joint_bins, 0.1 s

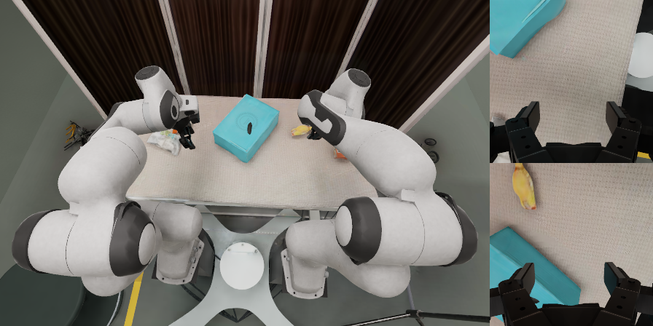R joints 8 -24 -7 -149 11 134 25, 437 -211 278, 16 19 -97, -95 -23 -20, 66. L joints 0 -36 4 -157 -11 120 40, 340 234 271, 0 -21 -98, -97 -24 5, 64. Camera -184 -6 1106, 47 3 -88, 10 -99 2

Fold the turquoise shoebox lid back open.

134 137 123 132 139 134 114 172 127 130 130 126 122 133 127 169
